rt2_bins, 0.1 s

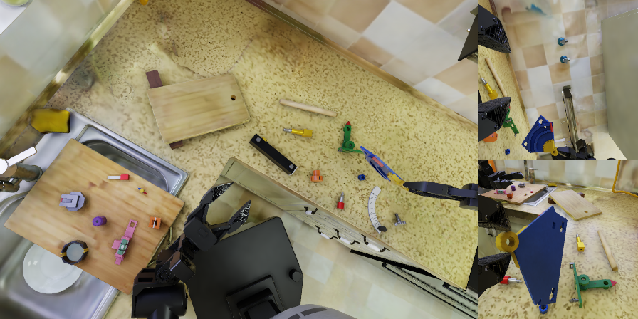R 219 -453 208, 50 62 -61, -28 -54 -79, 31. L 364 -19 183, 39 -91 17, -89 -41 -20, 62. Camera 363 79 799, 13 -20 -97, -36 -92 14

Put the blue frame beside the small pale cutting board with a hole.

0 129 133 128 130 125 129 255 128 128 128 128 128 128 85
